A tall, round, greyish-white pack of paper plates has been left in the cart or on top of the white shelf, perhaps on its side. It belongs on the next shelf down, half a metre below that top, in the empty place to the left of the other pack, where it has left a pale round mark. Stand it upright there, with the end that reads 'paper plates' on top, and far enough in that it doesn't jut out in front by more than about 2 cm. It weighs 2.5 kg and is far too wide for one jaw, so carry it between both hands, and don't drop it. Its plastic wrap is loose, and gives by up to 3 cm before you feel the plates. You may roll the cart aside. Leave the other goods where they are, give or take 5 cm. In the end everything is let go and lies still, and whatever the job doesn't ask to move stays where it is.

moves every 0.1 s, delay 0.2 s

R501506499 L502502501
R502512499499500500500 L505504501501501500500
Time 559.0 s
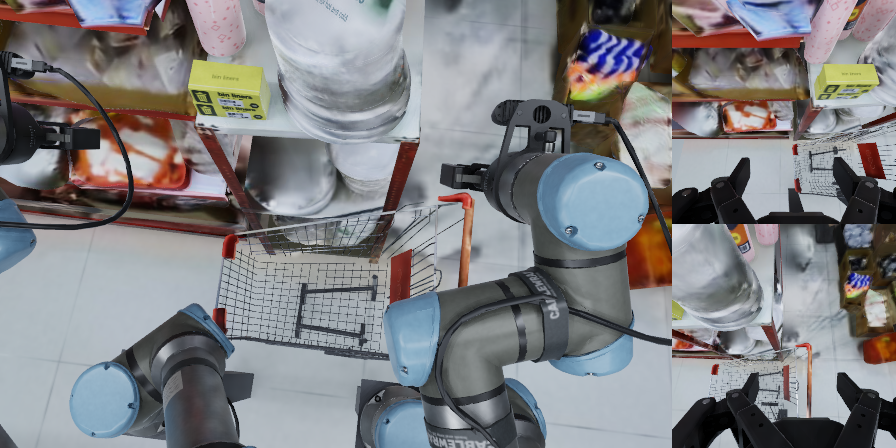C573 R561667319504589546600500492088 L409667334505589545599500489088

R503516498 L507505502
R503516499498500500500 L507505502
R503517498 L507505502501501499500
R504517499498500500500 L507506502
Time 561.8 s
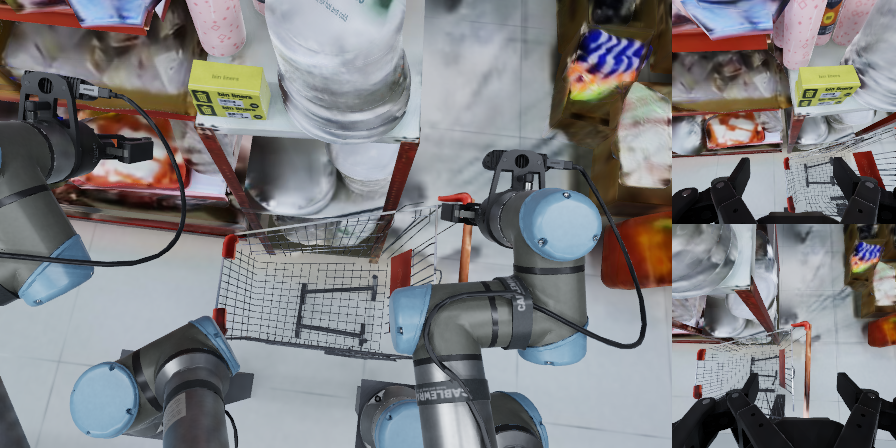C573 R568702316503594535600500491088 L424678338510584553599499483088

R503517498498500501500 L507505502502501500500
R502512498 L505503501
R502511499 L504504501
R502512499499500500500 L505503501501501500500
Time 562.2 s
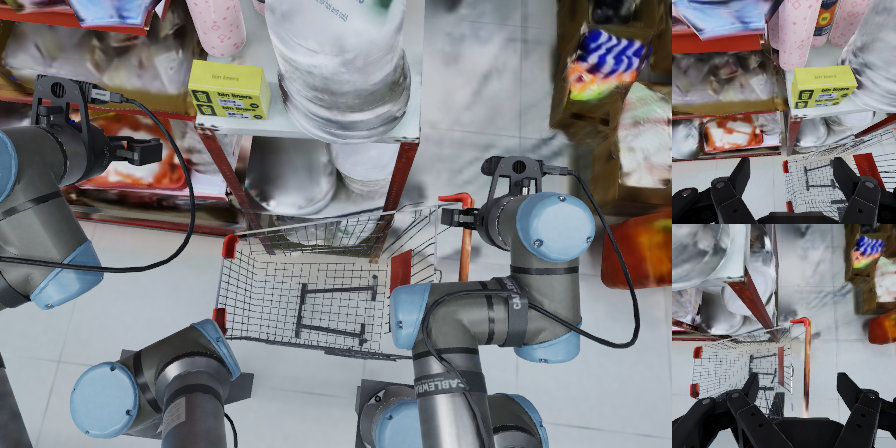C573 R569708315503594534600500491088 L427680339511583554598499482088

R503517498 L507505502
R503517498498500500500 L507505502501501499500
R503517498 L508505502
R503517499498500500500 L507506502501501499500
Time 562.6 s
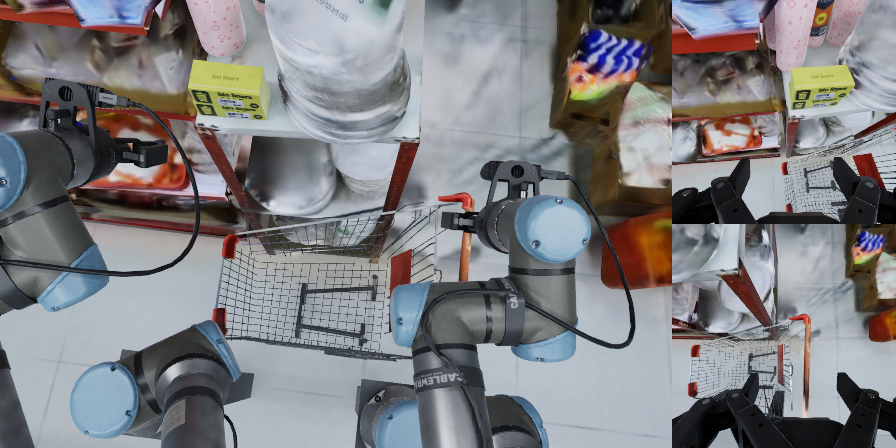C573 R570712315503595532600500491088 L428681339511583555598499481088

R504517498 L508506502502501500500
R503512499498500500500 L505504501
R502511498 L505503501
R502512499498500500500 L505503501501501500500
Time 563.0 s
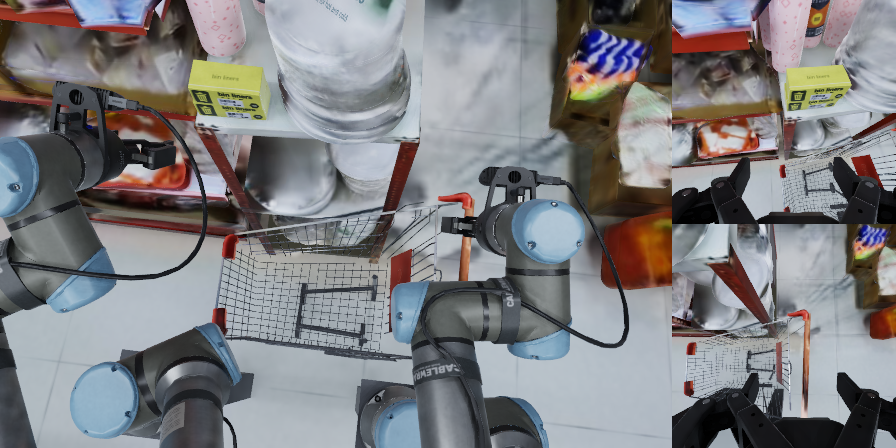C573 R571718314503595530600500491088 L431683340512582556598499480088

R503516498 L507505502
R503517498498500500500 L507506502501501499500
R503517498 L507505502
R503517499498500501500 L507505502501501499500
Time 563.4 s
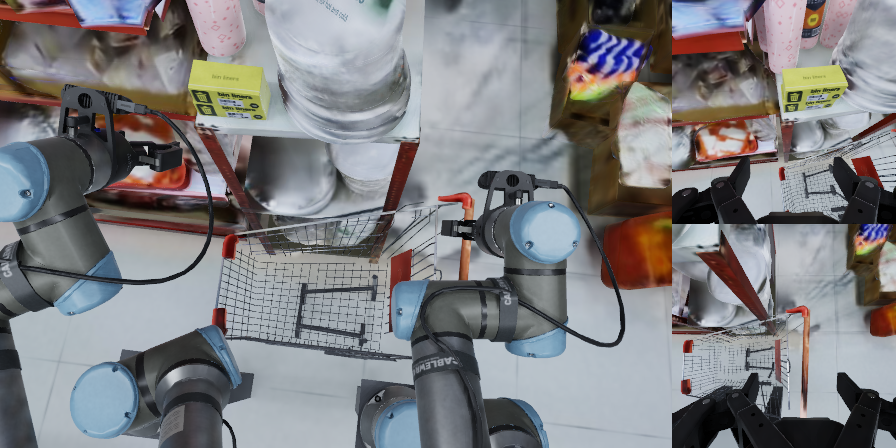C573 R572723313503596529600500491088 L433685340513581557598499479088

R503517498 L508505502
R502511499 L505504501501501500500
R502511498499500500500 L505504501
R503512499498500500500 L505504501502501500500
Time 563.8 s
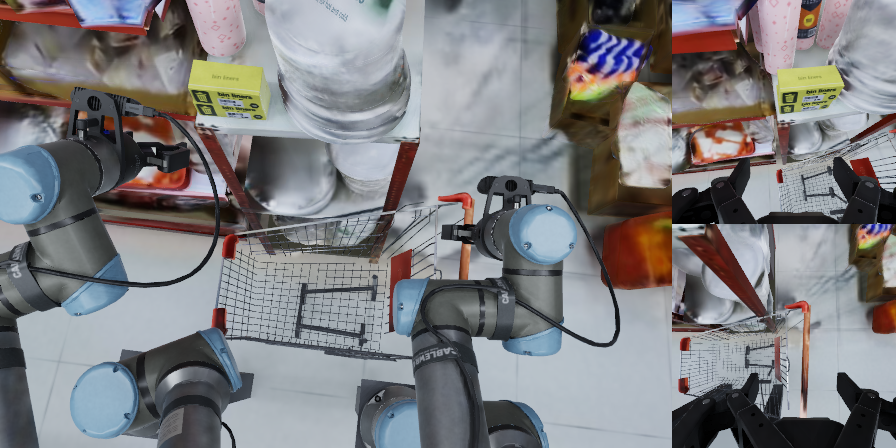C573 R573729313502596527600501490088 L435686341514580558597499478088

R503517498 L507505502
R503517498498500500500 L507506502
R503517498 L507505502501501500500
R503517498498501500500 L507506502
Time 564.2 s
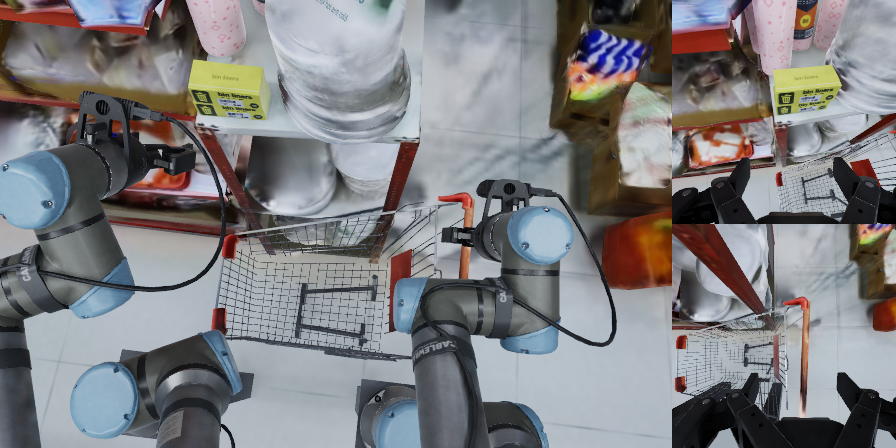C573 R574733312502597525600500490088 L437688341515579559597499477088

R503517498 L507505502502501499500
R502511498 L505504501
R503511499499500500500 L505504501
R503512499498500500500 L506504501501501500500
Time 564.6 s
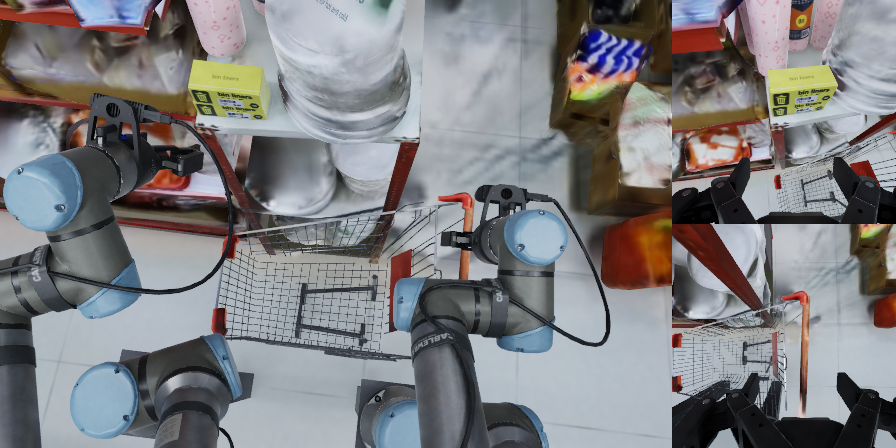C573 R575739312502597523599500490088 L440690342516578560597499476088

R503517498 L507505502
R503517498498500500500 L507505502
R503517498 L507505502501501500500
R504517498498500501500 L507506502
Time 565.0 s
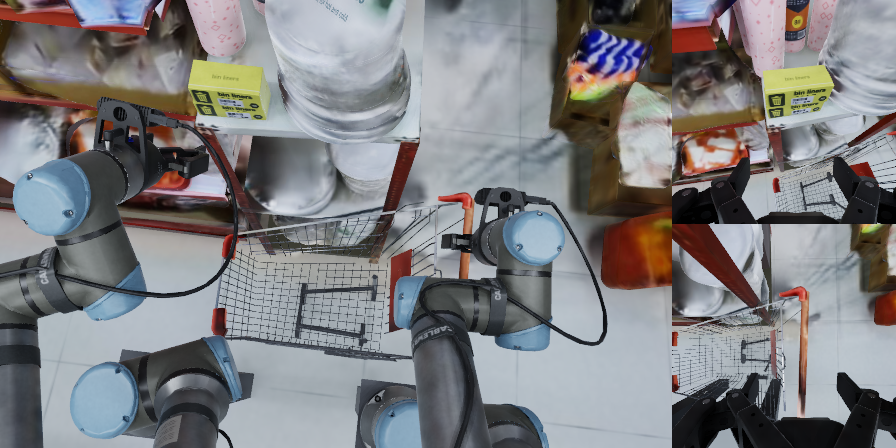C573 R576744311502598522599500489088 L442691343516578561597499475088

R503517497 L507506502502501499500
R502511498 L505504501
R502511498499500500500 L505504501
R503512499 L506503501501501500500
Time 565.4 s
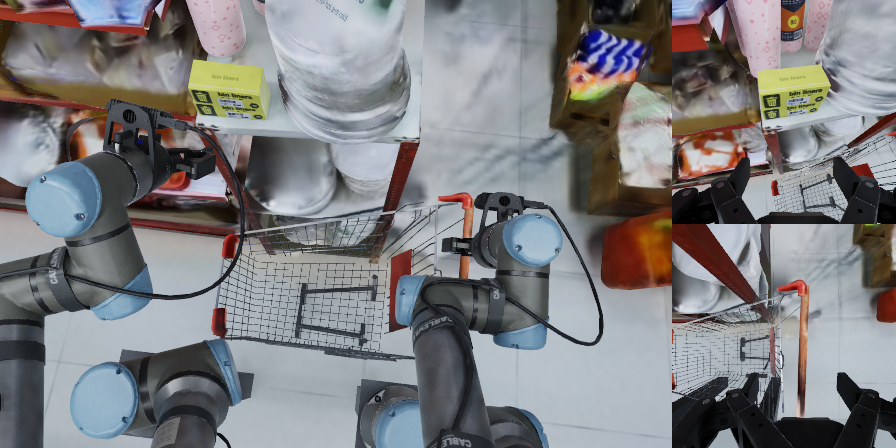C573 R577750311502598520599501489088 L444693343517577562597499474088

R503517498498500500500 L507505502
R503517498 L507505501
R503517498498500500500 L507506502501501500500
R504517498498500500500 L508506502
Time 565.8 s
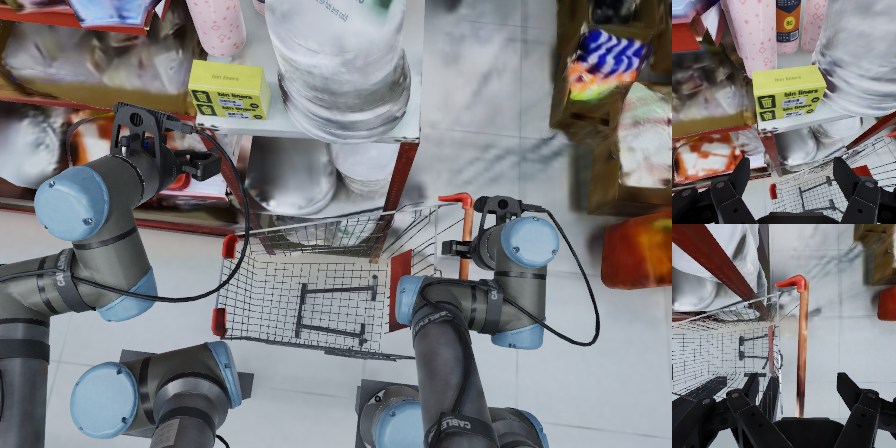C573 R578754310502598518599500489088 L446694344518576563596499473088

R503516498 L507506502502501499500
R502511498 L505503501
R502511498498500500500 L505504501
R503513498 L506503501
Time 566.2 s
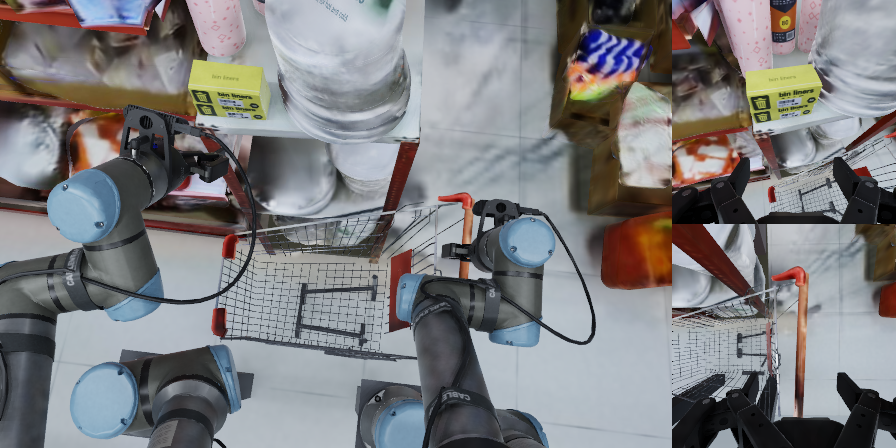C573 R579760310502599516599500489088 L448697344519575564596499472088

R504517498 L507505502501501500500
R503516499499500500500 L507505502
R503516498 L507506502502501500500
R503516498498500500500 L507505501
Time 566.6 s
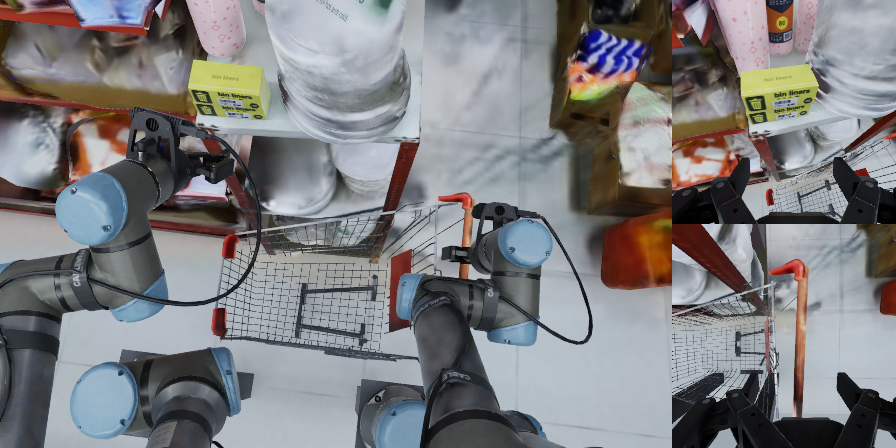C573 R580765309502599515599500489088 L450698345520574564596499472088

R503515498 L506505501501501500500
R502512498498500500500 L505504501
R502510498 L505504501501501500500
R503510499 L505504501
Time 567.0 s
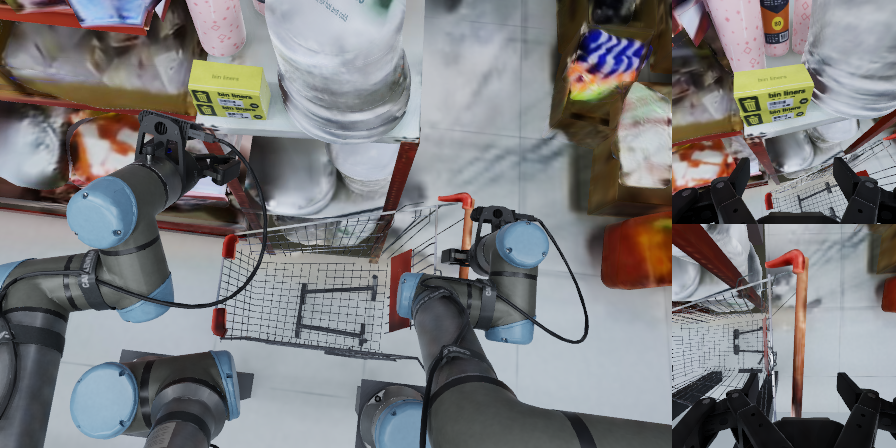C573 R581770309502599513599500489088 L453700345520573565596500471088

R503510500499500500500 L504504501
R502510499 L504503501501501499500
R502509499 L504503501
R502507500 L504502501
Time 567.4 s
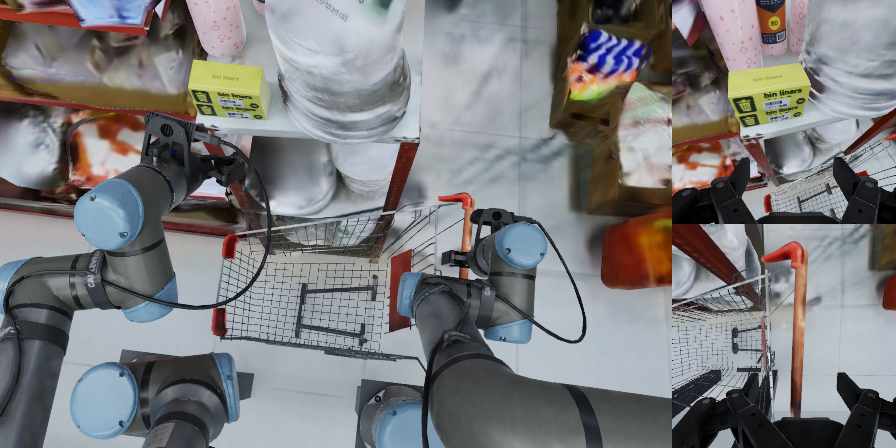C573 R582774308501599511599500489088 L454701346521572566595500470088

R502507498499500500500 L503502501
R501506499 L502502500
R501506499 L503502500
R501505501 L502502500
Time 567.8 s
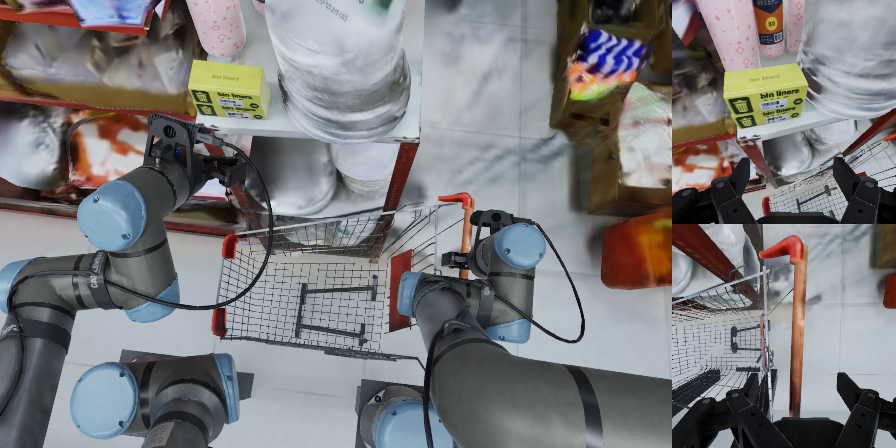C573 R583776308501599510599500489088 L455702346522572566595500469088

R501505500 L503502501
R501505499499500500500 L502502501
R501504499 L502502501501500500500
R501503499
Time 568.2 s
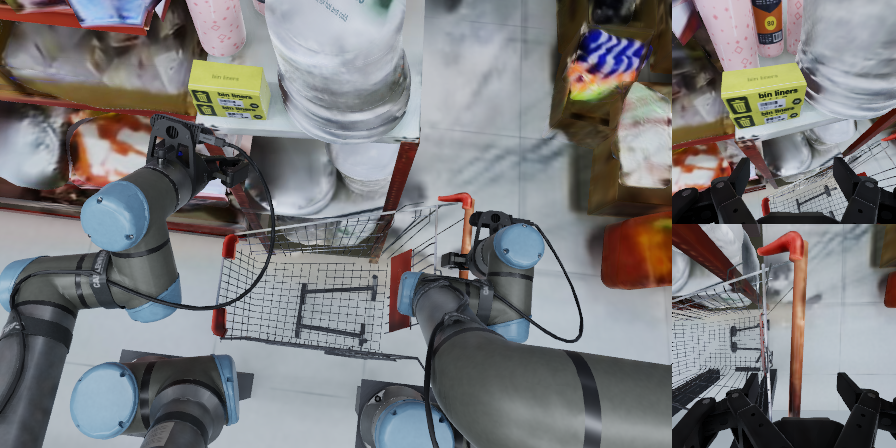C573 R583778308501599510599500489088 L456702346522572566595500469088

R501503500 L501501500
R501503500 L502501500
R501503500 L502501500
R501503499
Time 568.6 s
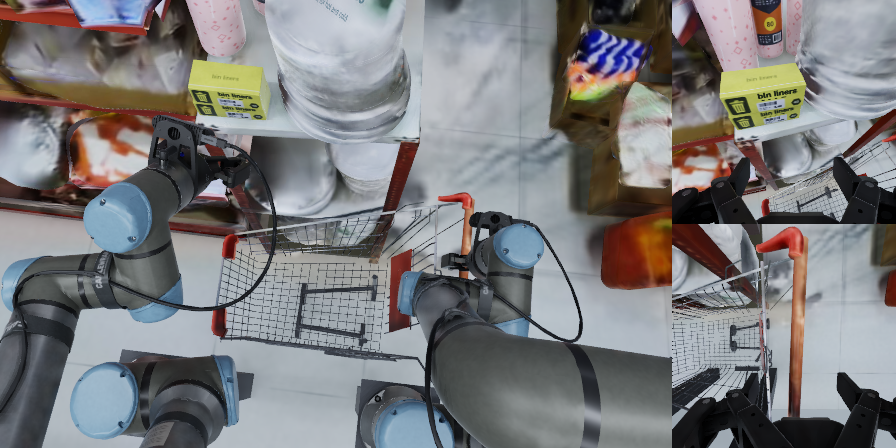C573 R583779308501600510599500489088 L456703346522571567595500469088

R501503499 L501501500
R501503499
R501503499499500501500 L502501500
R501503499 L501501501501501500500
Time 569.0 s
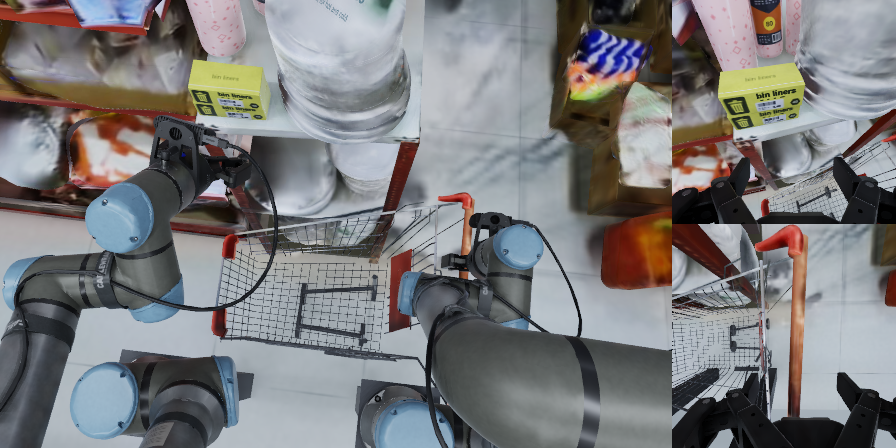C573 R583780308501600510599500489088 L457703346522571567595500469088

R501503500 L502501501
R501503500
R501502501
hold
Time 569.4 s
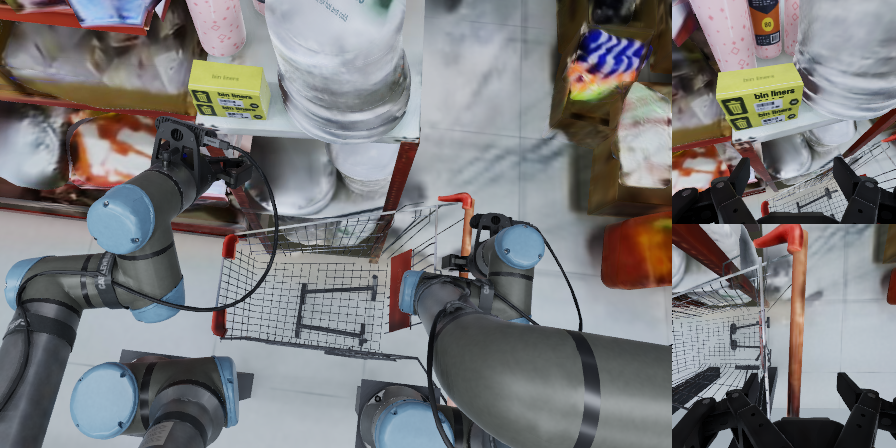C573 R584781307500600509599500489088 L457703347522571567595500468088

hold
hold
R500506500 L503502500501499499500
R501512499 L506503500502499499500
R501516498 L508505500503499499500
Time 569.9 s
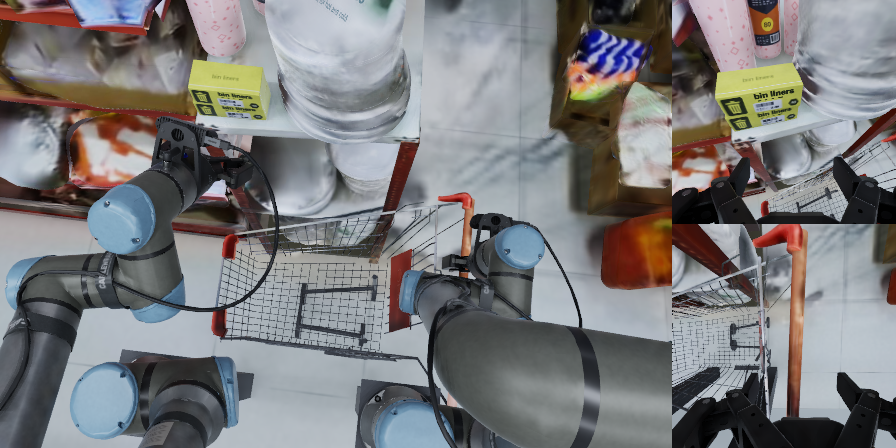C573 R584782307501600509599500489088 L458703347522571567595500468088

R501515497 L507504501503499499500
R501515498 L505504501503499499500
R501516498 L505504501
R501517497 L505504500502499500500
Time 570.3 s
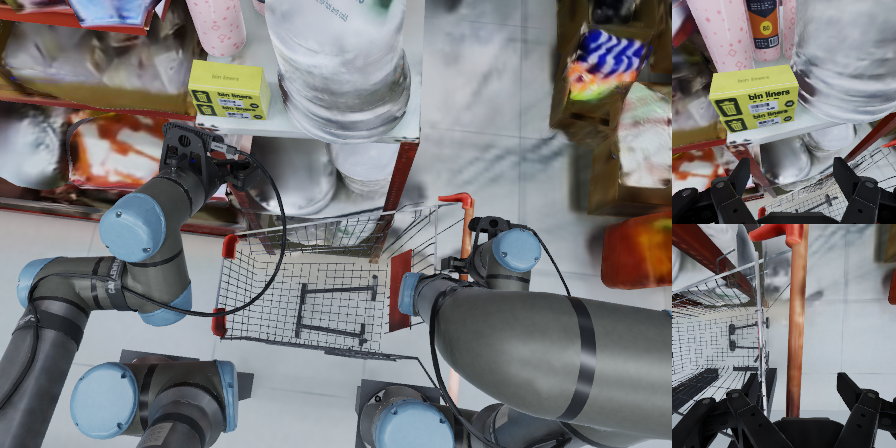C573 R584787307501600509599500489088 L460704347522568570595500470088

R501517497 L505503500502499500500
R502516497 L504503500503499499500
R502516497 L504503500
R501511498 L503503500
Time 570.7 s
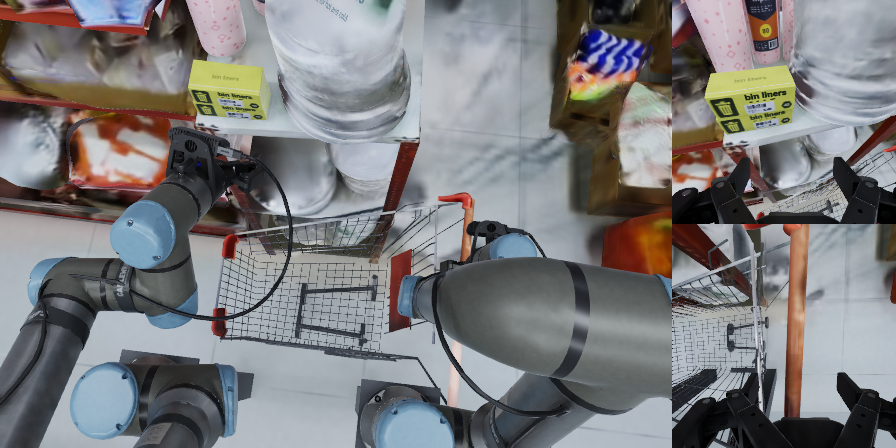C573 R585793306501600509599500489088 L462706347522566572596501471088

R501511499 L504502500501499500500
R502512499 L505503501502499500500
R503516498 L507504500503499499500
R504516499 L506504500503499499500
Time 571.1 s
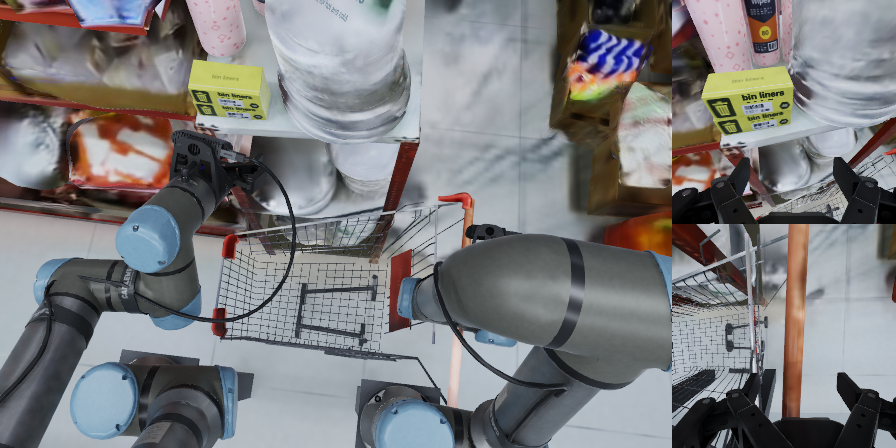C573 R585797306501600509599500489088 L463706347522564574596500472088

R503513499 L505503500
R506512499 L507505501503499499500
R508511499 L510506501505499499500
R508509499 L509506501505499499500
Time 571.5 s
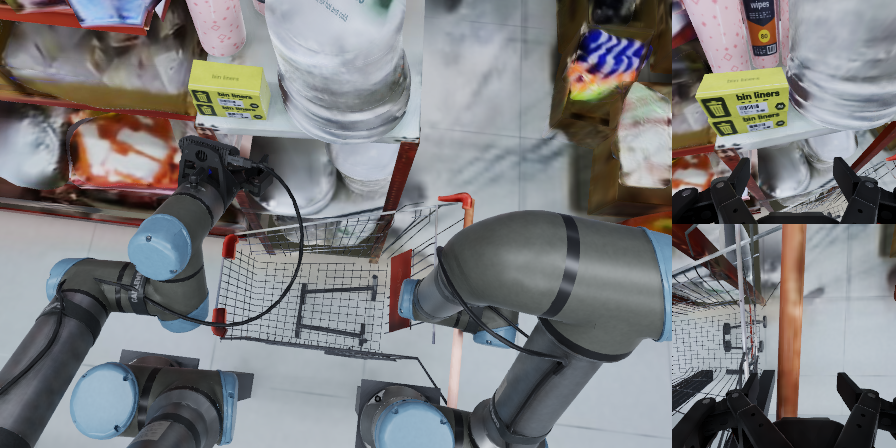C573 R587802305500600509599500489088 L465708348521561576596501473088

R509504499 L510506501505498499500
R512501499 L511507501505498498500
R516500498 L514509501506498498500
R516500498 L513508501506498498500
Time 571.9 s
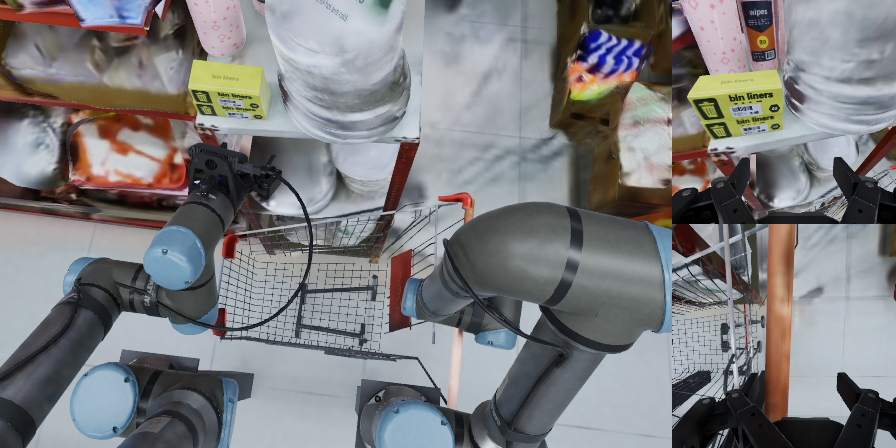C573 R590805305501600509599500489088 L469709348521556580597501475088

R512500498 L509506501504498499500
R513500499 L507505500503498499500
R513500499 L506504500502499499500
R517500498 L508504501503499499500
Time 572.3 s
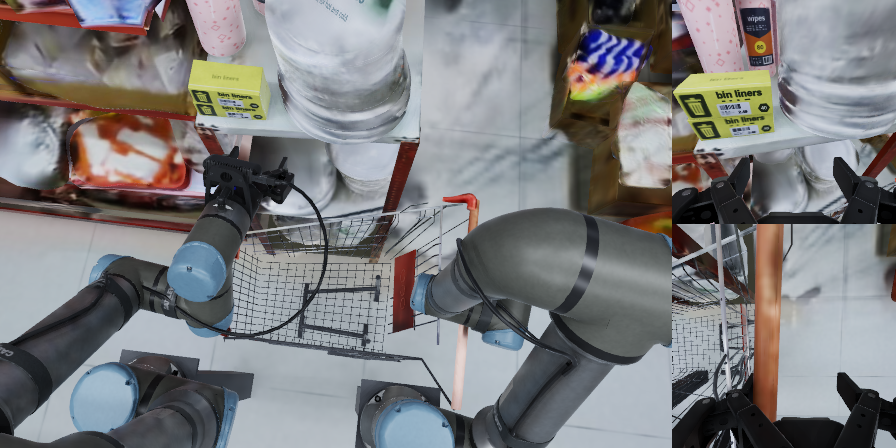C573 R595805304500600509599501489088 L473712349519550584597500477088

R515500498 L506504501503499499500
R515500498 L506504501503499499500
R516500498 L505503500
R518500498 L505503500502499500500
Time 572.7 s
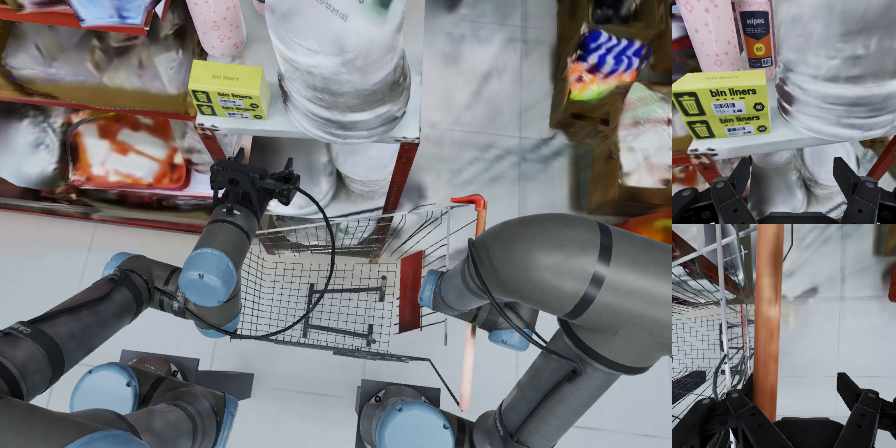C573 R600805304500600509599501489088 L475713349519546587598500479088

R517500498 L505502500503499500500
R517500498 L505503501503499499500
R515500498 L505503501
R516500498 L502502501
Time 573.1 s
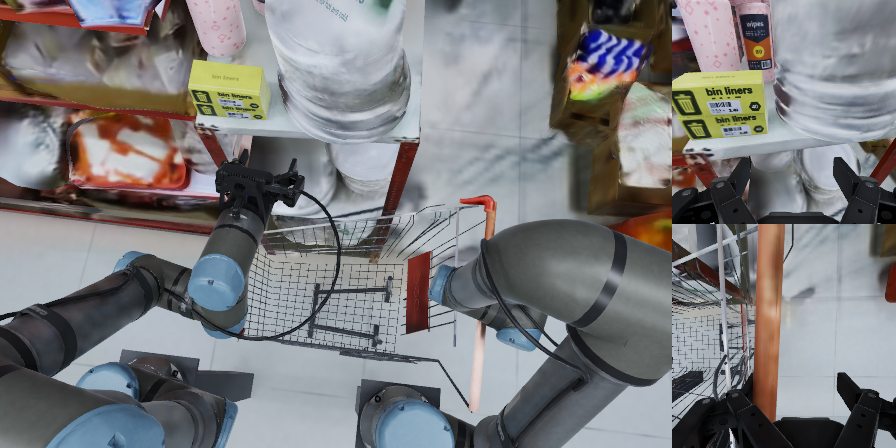C573 R606805303500600509599501489088 L477714349518544588598500480088

R515501498
R517501497
R517501497
R517500497
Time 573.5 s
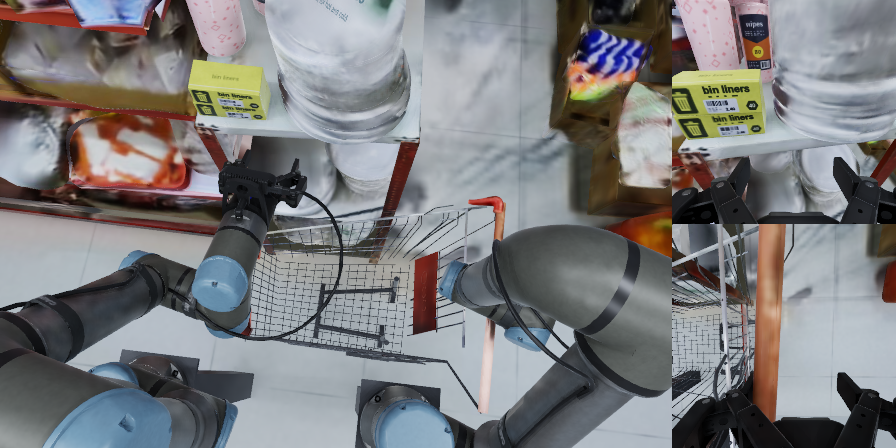C573 R611805303500600509599501489088 L478715349518543588598500480088

R517500498
R517500498
R513500498
R513500498
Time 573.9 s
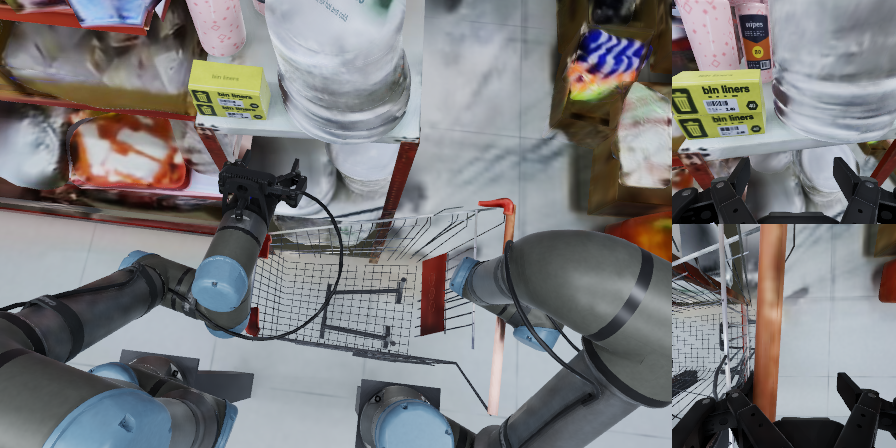C573 R617805302500600509599501489088 L478715349518543588598500480088

R514500498
R517500498
R518500498
R517501497
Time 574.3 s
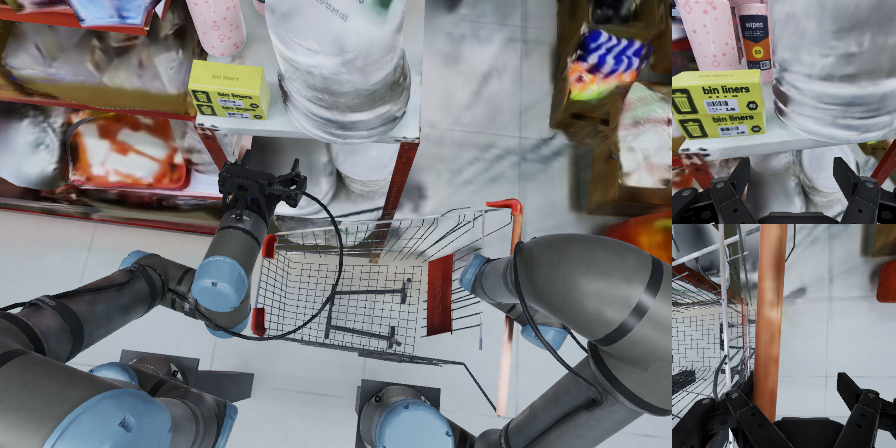C573 R622805302500600509599501489088 L478715349518543589598500480088

R518501498
R517500497
R516500498
R516500497
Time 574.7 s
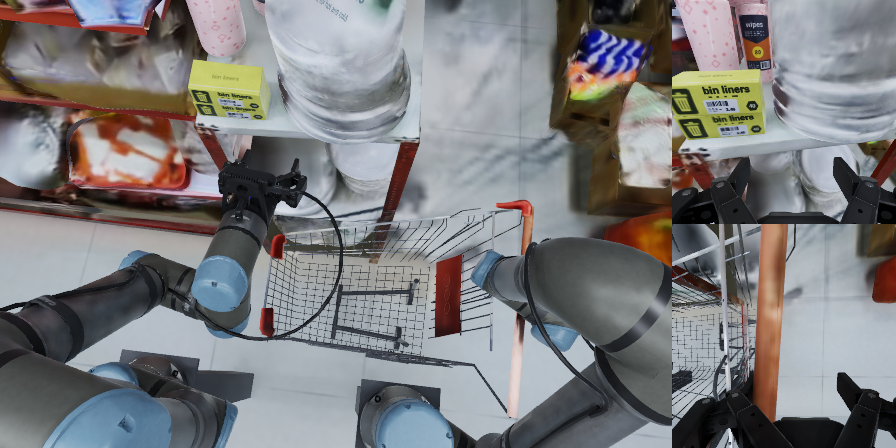C573 R628805301500600509599501489088 L478715349518543589598500480088

R517501498
R517501497
R517500498
R517500497
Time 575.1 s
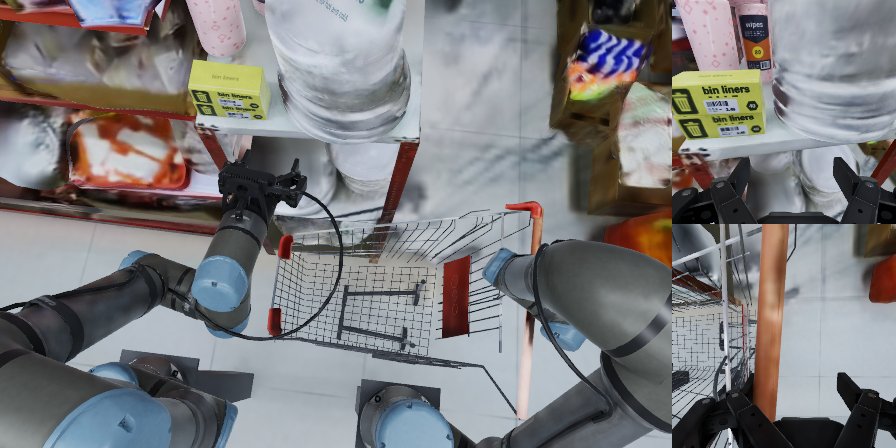C573 R634805300500600509599501489088 L478715349518543589598500480088

R517500498
R517500498
R516500498
R516500497
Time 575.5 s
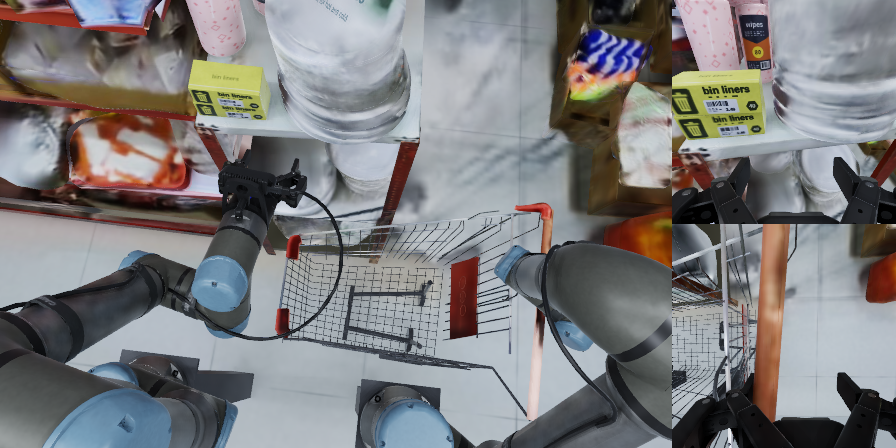C573 R640805299500600509599501489088 L478715349518543589598500480088

R516501497
R517501497
R518500498
R517500498
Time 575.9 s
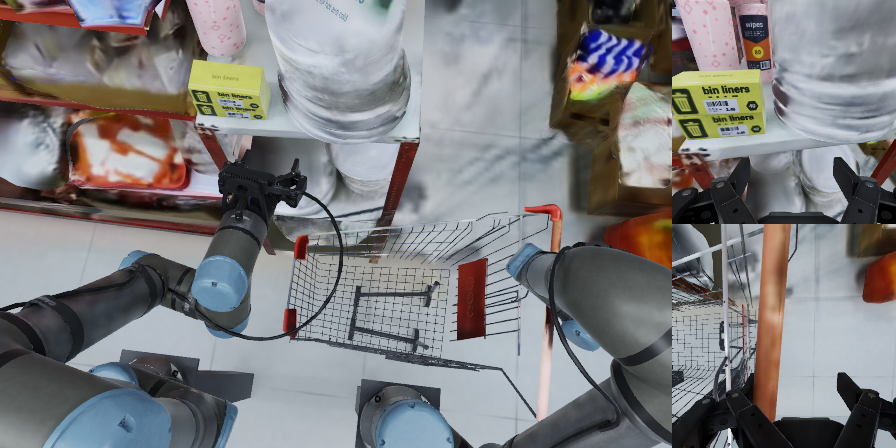C573 R645805299500600509599501489088 L478715349518543589598500480088

R517500498
R517501497
R514500498
R514500498
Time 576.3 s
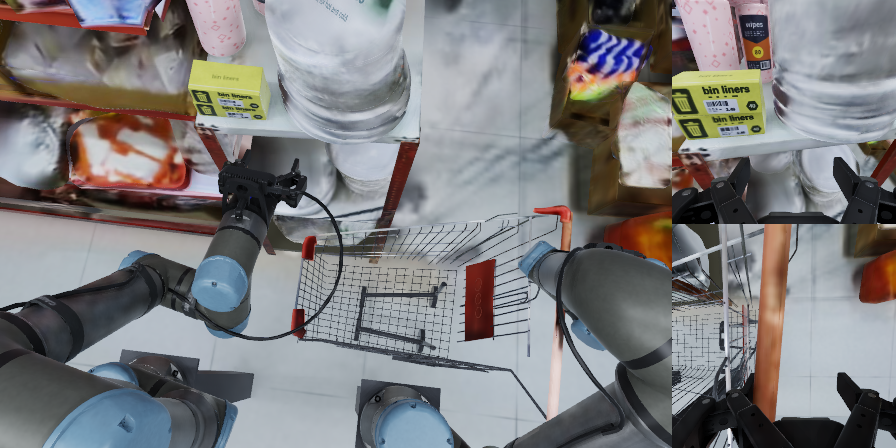C573 R651805298500600509599501489088 L478715349518543589598500480088

R513500498
R516501497
R518500497
R517501497
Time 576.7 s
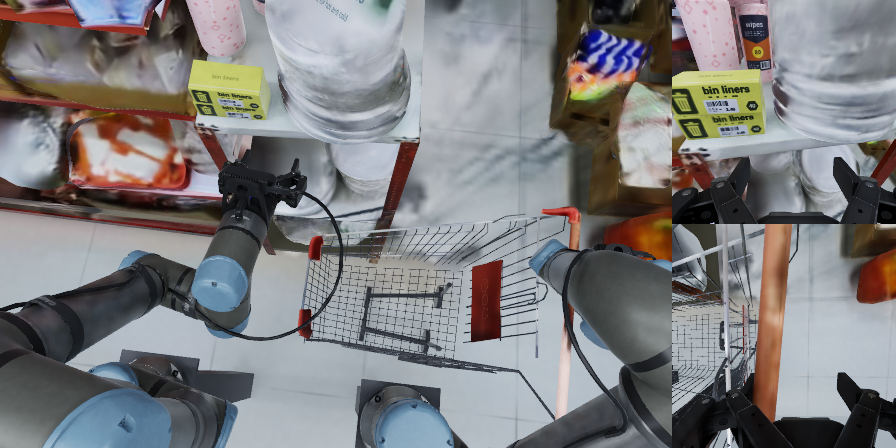C573 R656805298500600509599501489088 L478715349518543589598500480088

R518500497
R512500498
R512500499
R513501498
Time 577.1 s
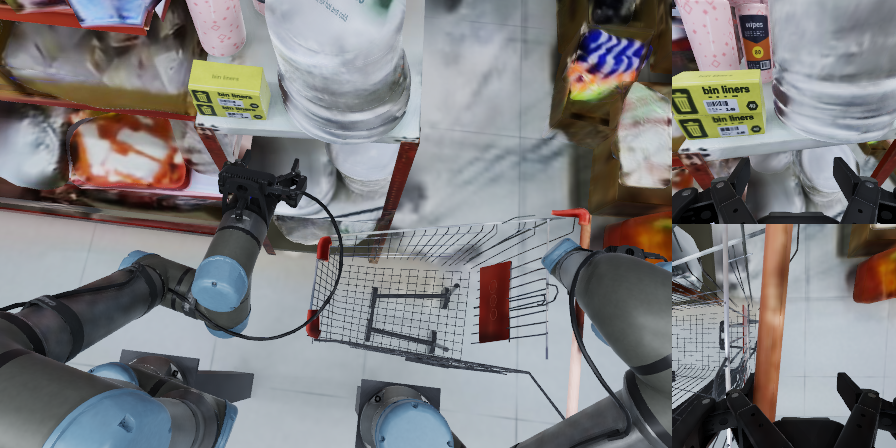C573 R662805297500600509599501489088 L478715349518543589598500480088

R517501498
R518500497
R511500498
R512500498
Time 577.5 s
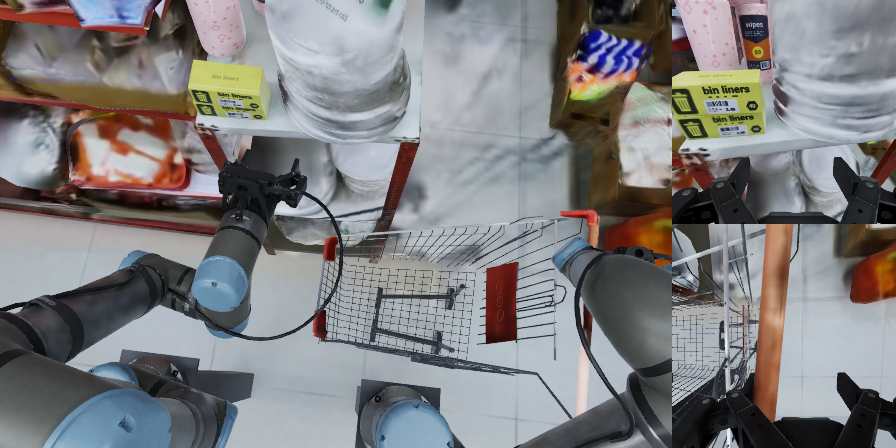C573 R667805296500600509599501489088 L478715349518543589598500480088

R513501498
R513500498
R509500498
R505500498
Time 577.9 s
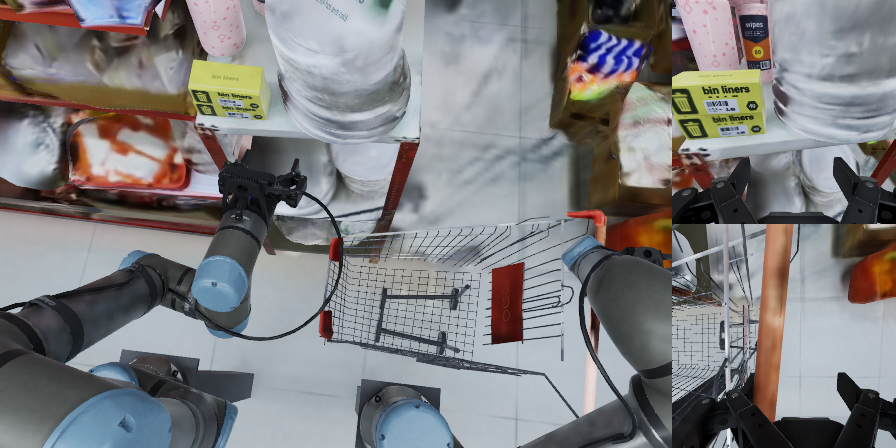C573 R671805296500600509599501489088 L478715349518543589598500480088

R499497500
R493493500
R491493501
R493490501
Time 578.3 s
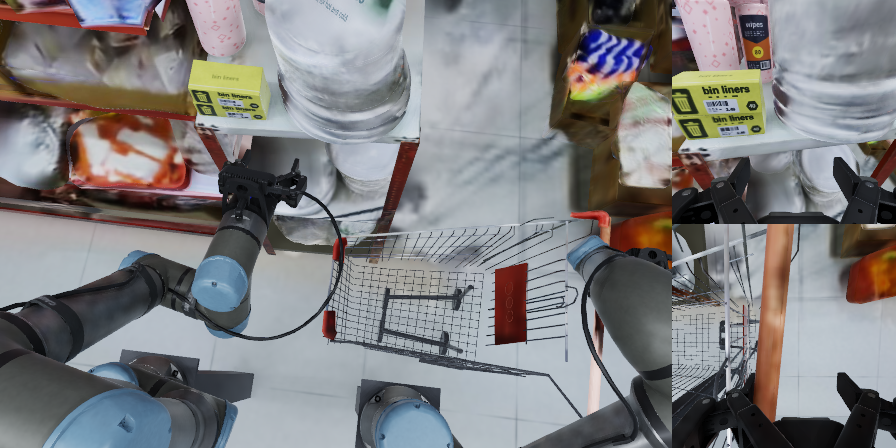C573 R673805296500600509599501489088 L478715349518543589598500480088

R494488501
R493484501
R493485501
R493486501
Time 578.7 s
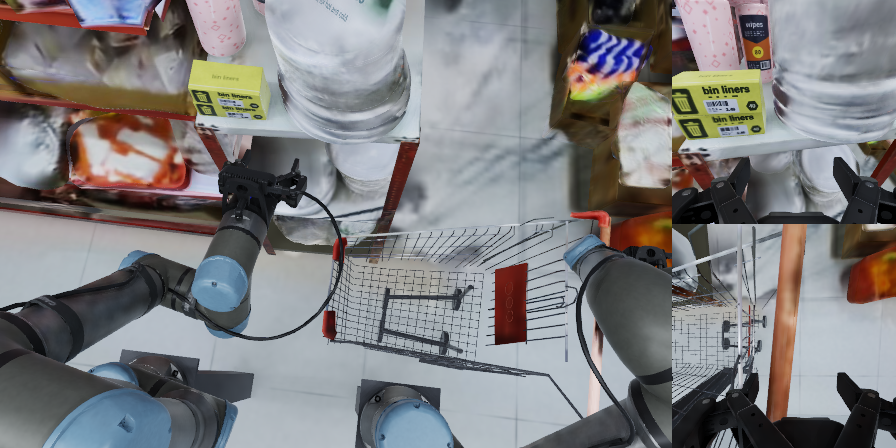C573 R670801296500600509599501489088 L478715349518543589598500480088

R494485501
R495484502
R496483502
R496484502
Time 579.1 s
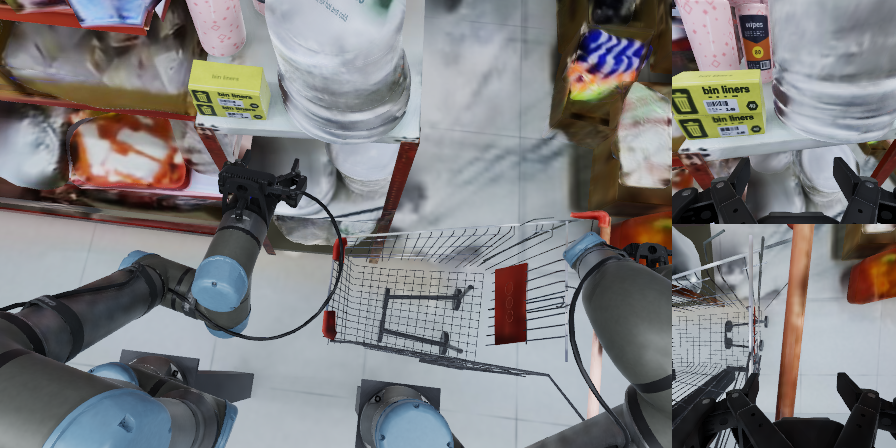C573 R668796296500600509599501489088 L478715349518543589598500480088

R496484502
R496483502
R496483502
R497488501
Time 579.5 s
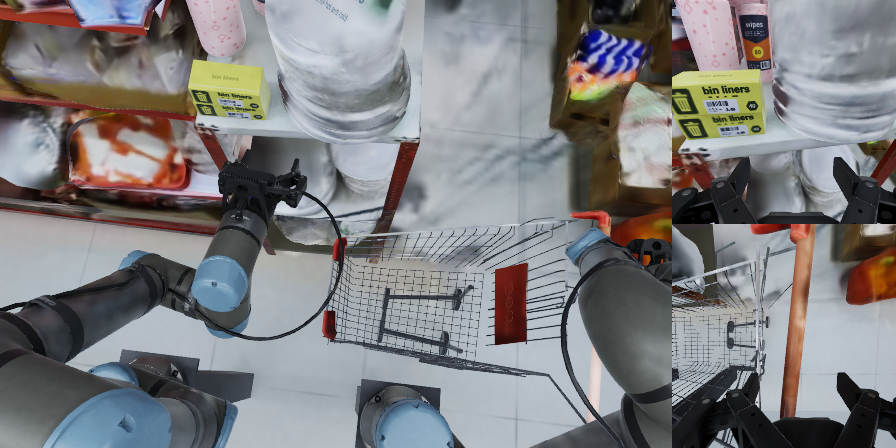C573 R667790297500600509599501489088 L478715349518543589598500480088

R496490502
R496490502
R496488503
R497489502
